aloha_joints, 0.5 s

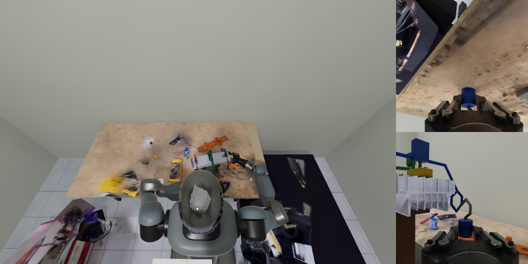R joints -43 55 10 61 41 20 -59, 574 -184 98, 54 84 0, 84 -54 0, 26. L joints 16 -68 65 -108 113 -25 41, 342 -199 16, 44 -62 -64, 81 58 -1, 26. Camera -122 -9 1254, 62 3 -78, 1 -100 -3
[0.284, -1.180, 1.138, -1.891, 1.981, -0.439, 0.720, 0.25, -0.757, 0.955, 0.181, 1.067, 0.722, 0.349, -1.032, 0.25]

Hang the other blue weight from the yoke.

[0.255, -1.175, 1.127, -1.932, 1.934, -0.464, 0.752, 0.00, -0.757, 0.955, 0.181, 1.067, 0.722, 0.349, -1.032, 0.00]
